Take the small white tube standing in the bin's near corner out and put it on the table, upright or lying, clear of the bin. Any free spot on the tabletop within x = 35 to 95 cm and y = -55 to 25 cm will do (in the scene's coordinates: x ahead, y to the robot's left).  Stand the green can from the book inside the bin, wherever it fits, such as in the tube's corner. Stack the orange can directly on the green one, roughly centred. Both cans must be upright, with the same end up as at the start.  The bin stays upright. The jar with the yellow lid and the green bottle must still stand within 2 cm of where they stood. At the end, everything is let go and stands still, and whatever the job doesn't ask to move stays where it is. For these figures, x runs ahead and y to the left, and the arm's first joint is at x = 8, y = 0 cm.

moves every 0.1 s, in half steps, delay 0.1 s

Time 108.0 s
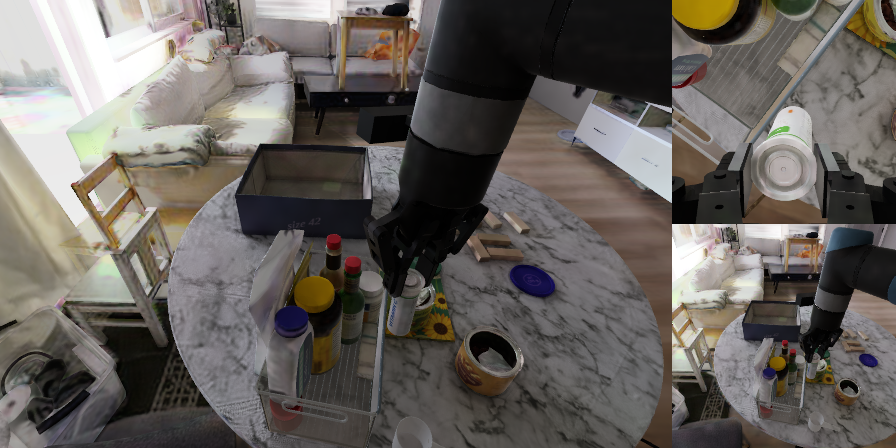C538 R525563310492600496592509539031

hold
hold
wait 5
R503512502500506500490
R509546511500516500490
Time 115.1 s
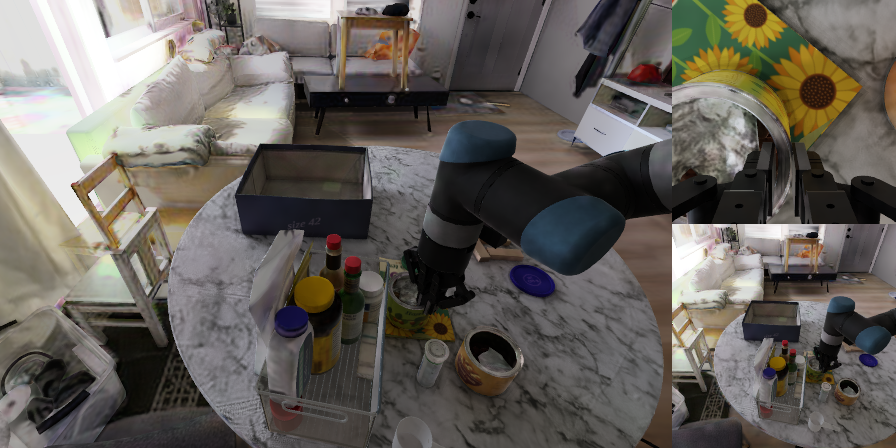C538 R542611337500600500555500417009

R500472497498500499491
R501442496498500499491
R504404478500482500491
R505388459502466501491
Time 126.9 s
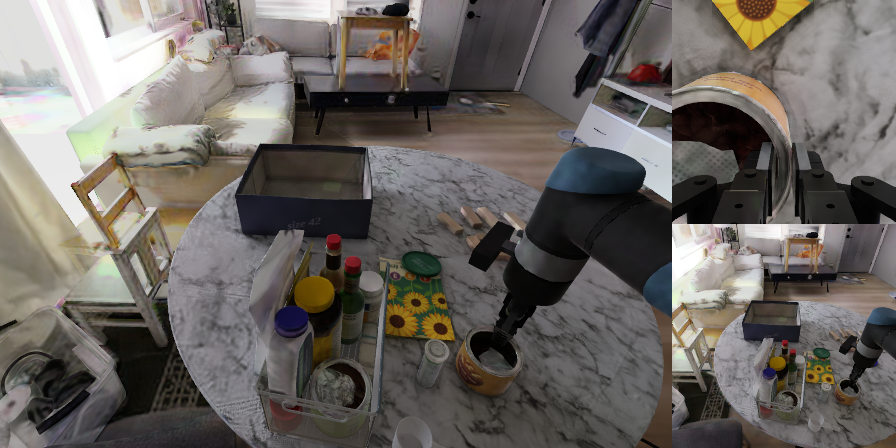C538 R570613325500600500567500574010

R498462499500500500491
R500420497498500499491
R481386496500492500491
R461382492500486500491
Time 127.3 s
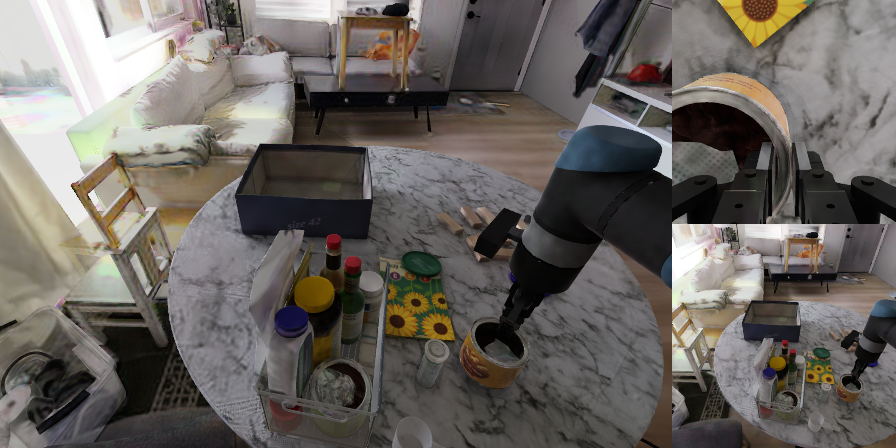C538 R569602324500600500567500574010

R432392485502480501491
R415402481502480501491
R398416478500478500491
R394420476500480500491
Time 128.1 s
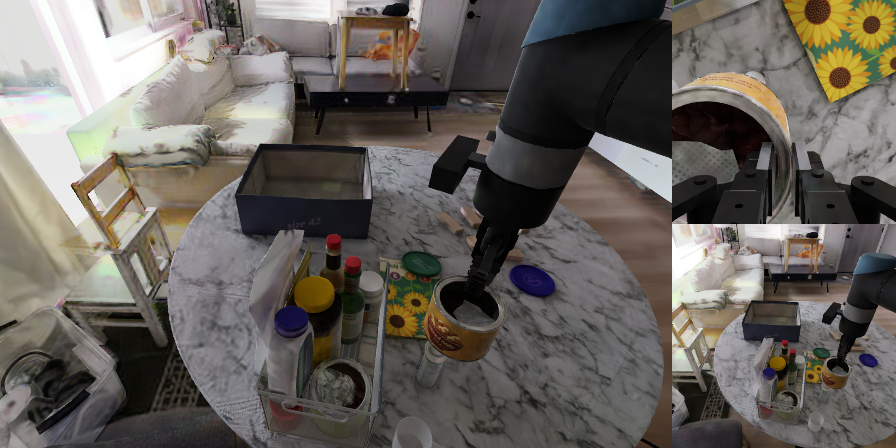C538 R547577319500600500552500585010

R454496496500492500491
R351486481500478500491
R257482451500464500491
R270490436500466500491
R374498456500482500491
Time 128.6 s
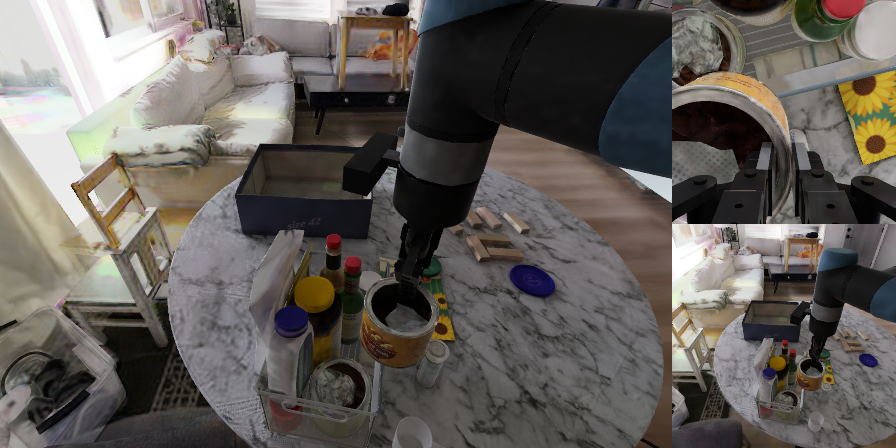C538 R513575312500600500536500593010

R464500484
R498500499
hold
hold
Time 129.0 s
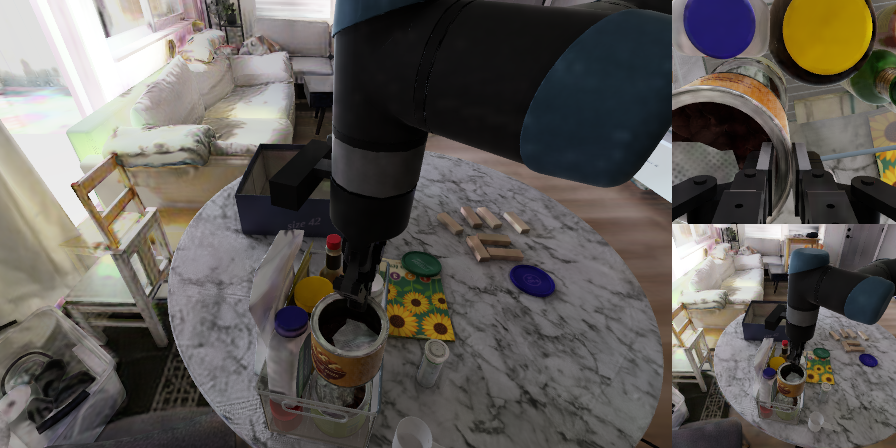C538 R509575310500600500535500594010

hold
R496508502
R495516504
R495526504
R497530500
R500534500
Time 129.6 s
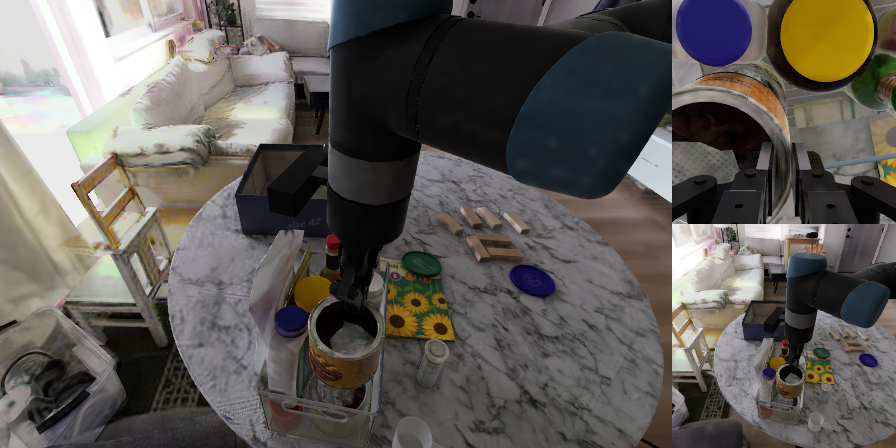C538 R508579311500600500535500594010

R501536498
R501536498
R500534500
R500532500
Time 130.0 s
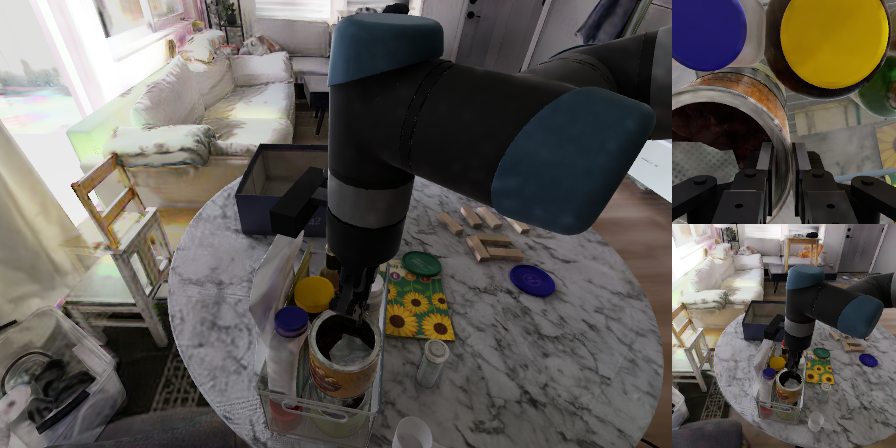C538 R508585311500600500535500594010

R501534498
R501536498
R501536498
R501536498
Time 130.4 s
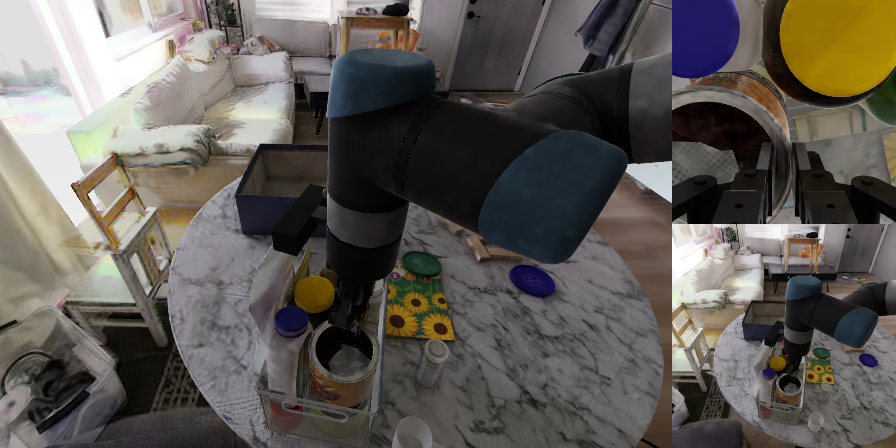C538 R508590311500600500535500594010

R501534498
R501526498
R501518498
R501512498
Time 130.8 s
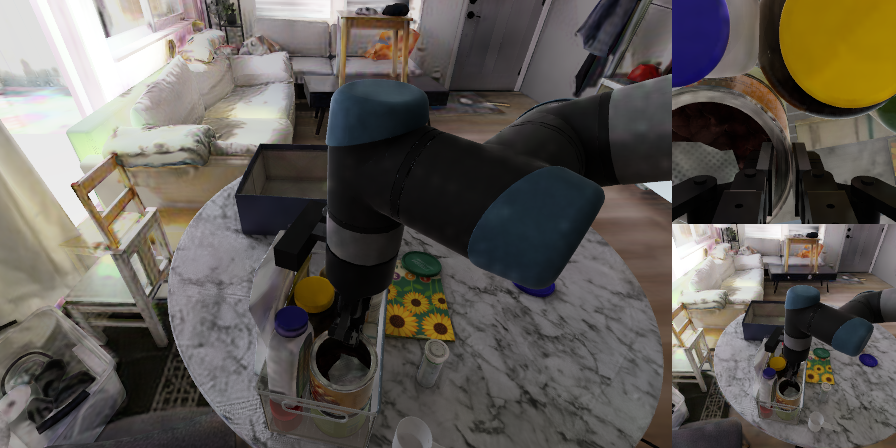C538 R508595311500600500535500594010

R501510498
R501506498500500500516
R501504498500500500516
R501504498500500500516
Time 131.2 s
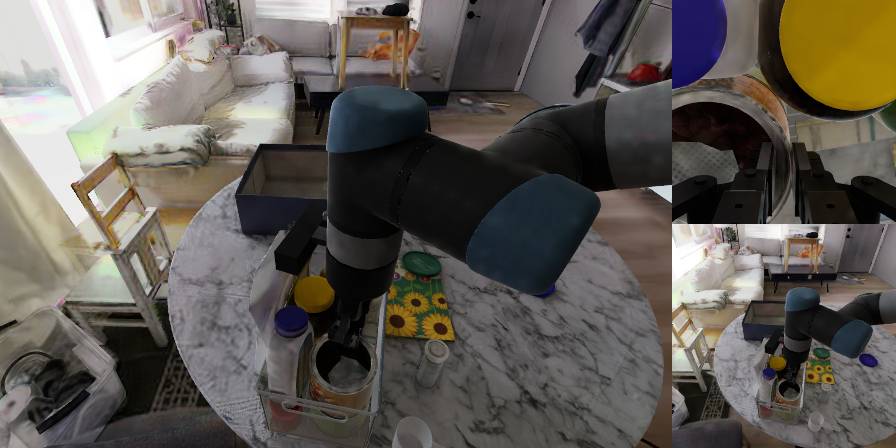C538 R508596311500600500535500594018

R501504498498500499507
R501474498
R500440500
R502398501
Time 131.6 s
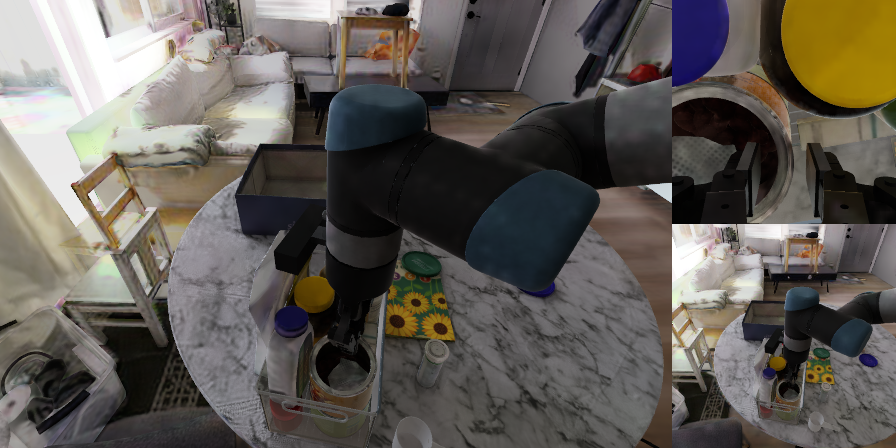C538 R508592311500600499535500594025

R504378501
R514372498502500501540
R521376498502500501540
R517422500502500501540
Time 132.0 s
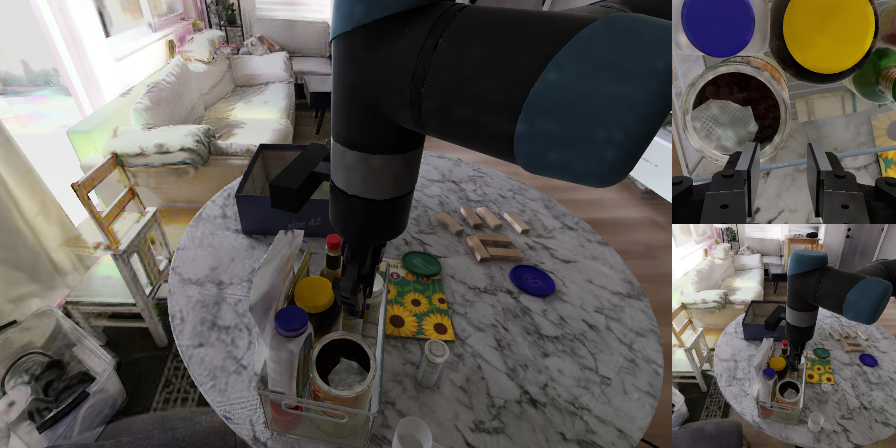C538 R510571310500600500535500594039

R508462503502500501540
R500496503502500501534
R500496503500500500522
R500496503500500500509
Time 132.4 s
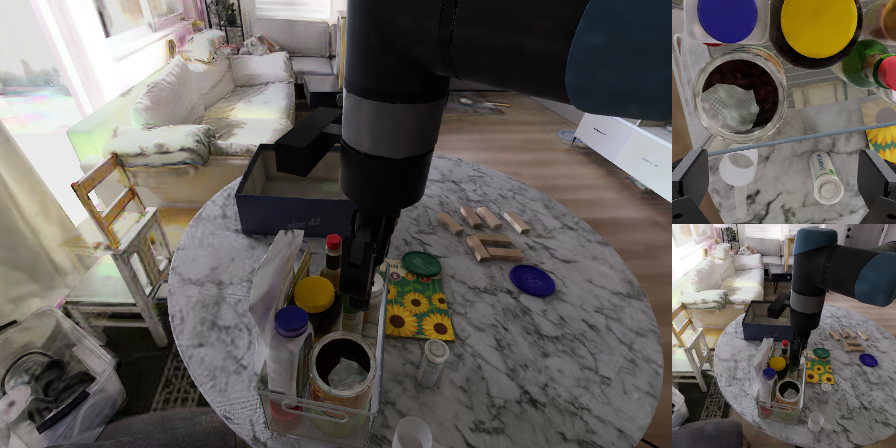C538 R511567310500600500535500594085

R502496501
hold
hold
hold
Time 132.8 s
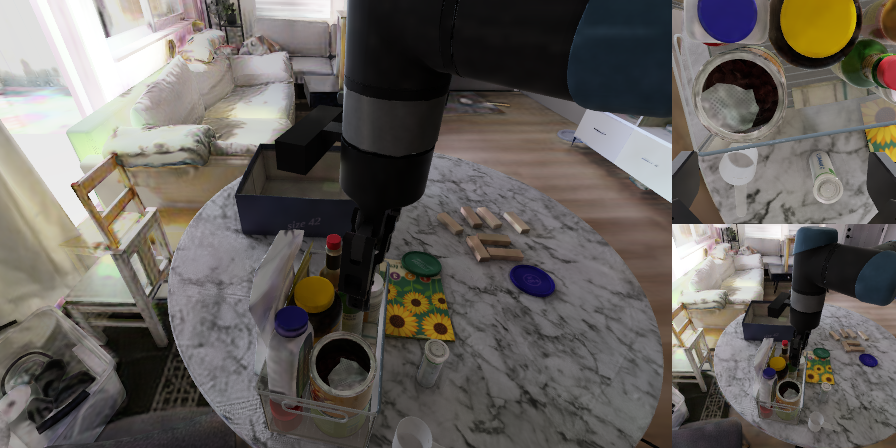C538 R511566310500600500535500594085

hold
hold
hold
hold
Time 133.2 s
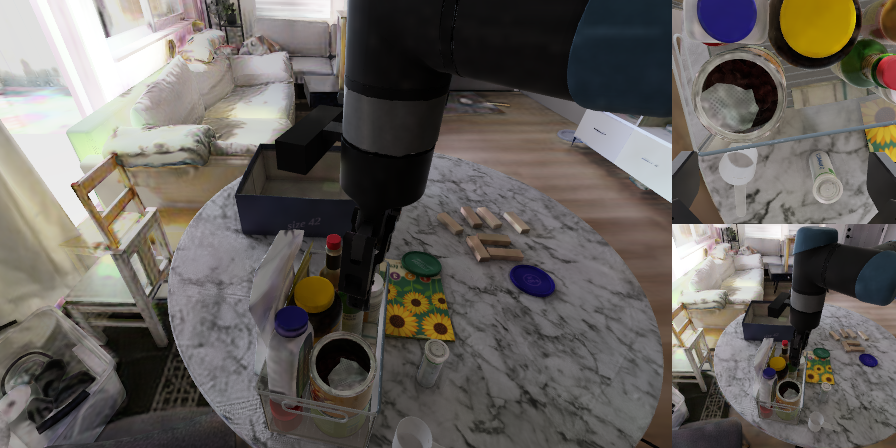C538 R511566310500600500535500594085

hold
hold
hold
hold
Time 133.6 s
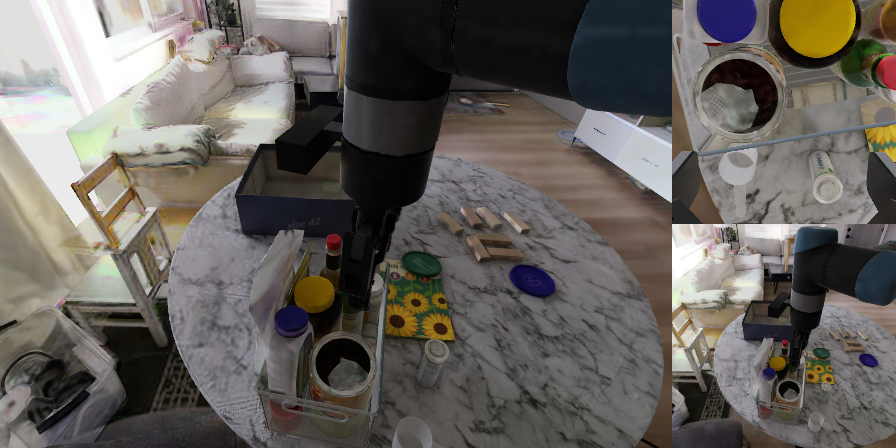C538 R511566310500600500535500594085

hold
hold
hold
hold
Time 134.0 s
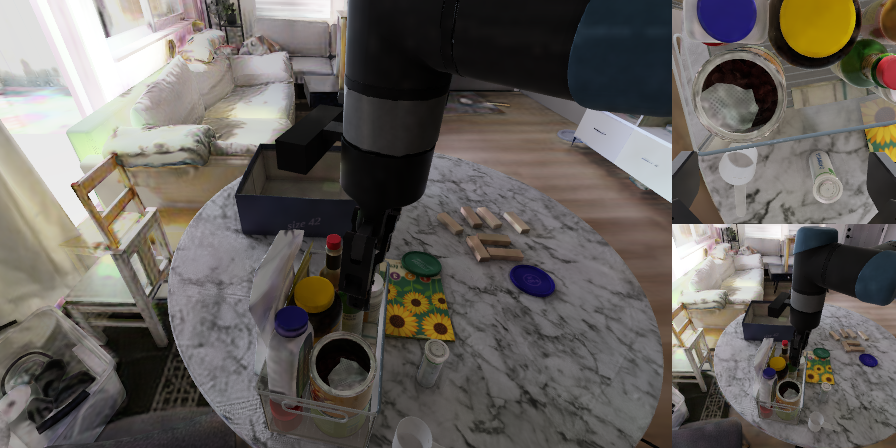C538 R511566310500600500535500594085

done
